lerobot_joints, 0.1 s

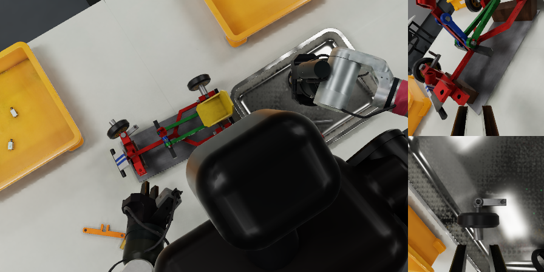R joints -6 -58 17 -119 -31 63 68, 279 -322 77, 32 0 -95, -84 46 -29, 26. L joints -8 56 -58 -117 -60 32 39, 234 124 84, 72 -45 -53, -70 -47 -54, 16. Camera 89 63 1285, 15 -9 -98, -53 -85 0
{"right_j1.pos": -5.6, "right_j2.pos": -57.6, "right_j3.pos": 16.7, "right_j4.pos": -118.8, "right_j5.pos": -31.5, "right_j6.pos": 62.5, "right_j7.pos": 67.8, "right_grip.pos": 54, "left_j1.pos": -8.4, "left_j2.pos": 55.7, "left_j3.pos": -58.1, "left_j4.pos": -117.5, "left_j5.pos": -60.4, "left_j6.pos": 32.2, "left_j7.pos": 39.0, "left_grip.pos": 32}

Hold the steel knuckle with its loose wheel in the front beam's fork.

{"right_j1.pos": -4.1, "right_j2.pos": -59.1, "right_j3.pos": 15.2, "right_j4.pos": -121.8, "right_j5.pos": -32.3, "right_j6.pos": 63.9, "right_j7.pos": 68.7, "right_grip.pos": 54, "left_j1.pos": -8.4, "left_j2.pos": 55.7, "left_j3.pos": -58.1, "left_j4.pos": -117.5, "left_j5.pos": -60.4, "left_j6.pos": 32.2, "left_j7.pos": 39.0, "left_grip.pos": 32}
